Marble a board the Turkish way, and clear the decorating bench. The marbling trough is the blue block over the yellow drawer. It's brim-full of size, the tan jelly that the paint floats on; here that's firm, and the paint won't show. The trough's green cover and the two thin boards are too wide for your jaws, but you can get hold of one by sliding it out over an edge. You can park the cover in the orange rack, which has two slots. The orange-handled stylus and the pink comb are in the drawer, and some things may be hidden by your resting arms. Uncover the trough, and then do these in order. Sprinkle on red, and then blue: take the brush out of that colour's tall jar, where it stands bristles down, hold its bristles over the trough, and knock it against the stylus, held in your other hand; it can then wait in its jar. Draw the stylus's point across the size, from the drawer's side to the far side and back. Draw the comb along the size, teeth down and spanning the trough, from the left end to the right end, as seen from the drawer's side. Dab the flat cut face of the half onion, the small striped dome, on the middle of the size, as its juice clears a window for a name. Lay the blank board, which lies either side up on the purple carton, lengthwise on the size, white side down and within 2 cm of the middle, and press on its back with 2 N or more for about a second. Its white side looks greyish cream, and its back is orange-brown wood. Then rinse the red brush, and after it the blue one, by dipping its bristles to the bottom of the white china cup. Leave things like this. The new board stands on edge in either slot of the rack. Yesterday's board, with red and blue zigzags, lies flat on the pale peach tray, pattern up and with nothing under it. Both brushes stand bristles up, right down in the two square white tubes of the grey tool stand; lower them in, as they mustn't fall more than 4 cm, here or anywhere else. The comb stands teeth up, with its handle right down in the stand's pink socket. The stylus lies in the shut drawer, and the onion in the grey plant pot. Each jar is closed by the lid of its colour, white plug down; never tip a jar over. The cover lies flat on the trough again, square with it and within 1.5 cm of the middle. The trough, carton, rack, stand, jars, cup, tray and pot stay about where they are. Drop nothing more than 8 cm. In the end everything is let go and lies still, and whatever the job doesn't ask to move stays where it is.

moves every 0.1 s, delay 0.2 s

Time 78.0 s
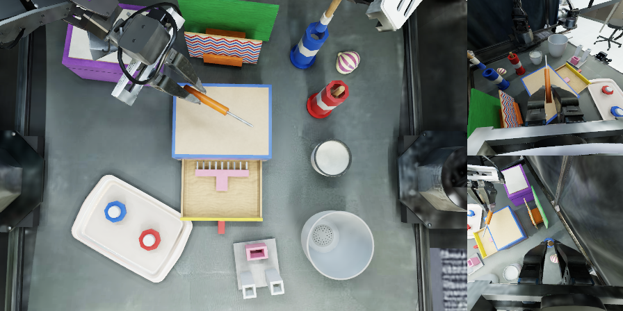C585 R543607319450581530549499587010 L492631284573550454446500416012

R451493462502500500492
R450500463
R450506464502500500492
R452512466502500500492
R454516467
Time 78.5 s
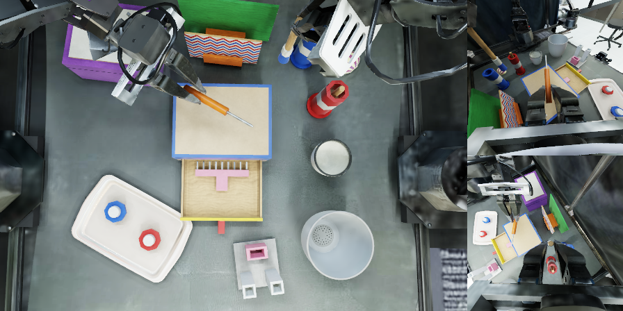C585 R523605302451582529551500586010 L492631284573550454446500416012

R462514473
R470510480502500502492
R482501492
R491495499
R496492503
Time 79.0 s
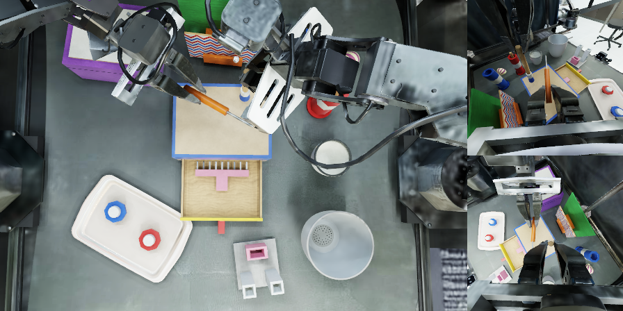C585 R508615289453583530552499586010 L492631284573550454446500416012

R497491502
R497491502
R496491502
R497492501
R498494501
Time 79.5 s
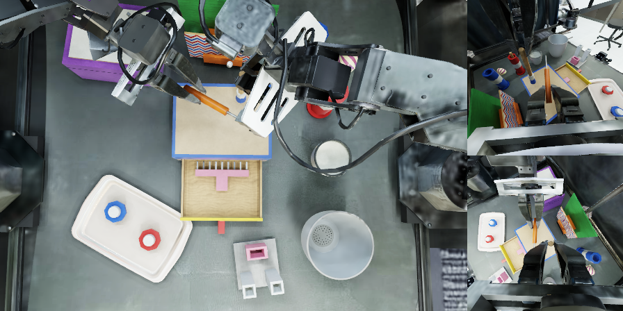C585 R506615289452582530552498586010 L492631284573550454446500416012

R500497501
R500498500
hold
R500498500
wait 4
R496498493
R492498486499500501492
R484498474
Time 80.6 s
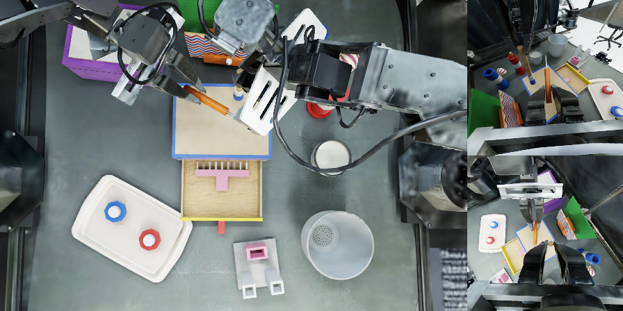C585 R506613289451582531552499585010 L492631284573550454446500416012

R479501468499498501492
R483503474
R489505482
R497506494
R502505501
